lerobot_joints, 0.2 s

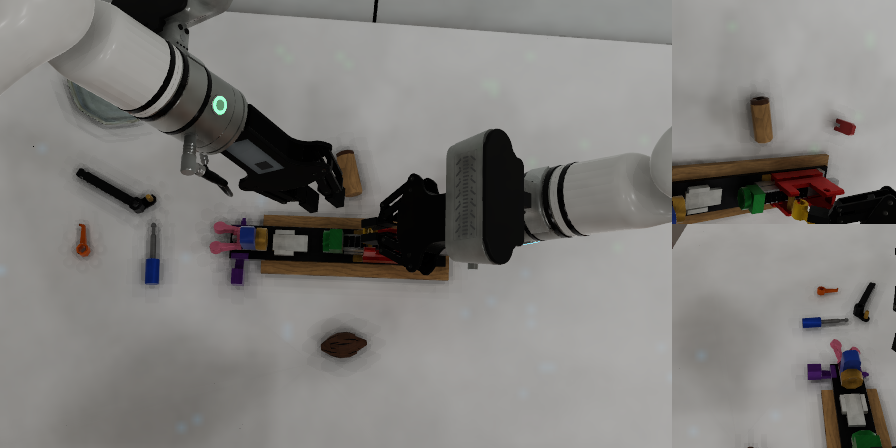R joints 57 84 17 65 148 -35 84, 326 -9 93, -1 70 -72, 100 1 0, 7. L joints -56 -91 -62 -56 -99 76 150, 344 42 154, -20 -54 -82, 10 -84 53, 21. Camera 159 19 910, 21 1 -98, 5 -100 0
{"right_j1.pos": 57.3, "right_j2.pos": 83.7, "right_j3.pos": 16.6, "right_j4.pos": 64.9, "right_j5.pos": 147.7, "right_j6.pos": -35.0, "right_j7.pos": 84.2, "right_grip.pos": 12, "left_j1.pos": -55.9, "left_j2.pos": -90.5, "left_j3.pos": -61.9, "left_j4.pos": -56.1, "left_j5.pos": -98.9, "left_j6.pos": 75.8, "left_j7.pos": 150.0, "left_grip.pos": 33}

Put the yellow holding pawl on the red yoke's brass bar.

{"right_j1.pos": 57.3, "right_j2.pos": 83.7, "right_j3.pos": 16.6, "right_j4.pos": 64.9, "right_j5.pos": 147.7, "right_j6.pos": -35.0, "right_j7.pos": 84.2, "right_grip.pos": 4, "left_j1.pos": -48.7, "left_j2.pos": -89.4, "left_j3.pos": -62.6, "left_j4.pos": -60.9, "left_j5.pos": -98.9, "left_j6.pos": 74.7, "left_j7.pos": 160.5, "left_grip.pos": 32}
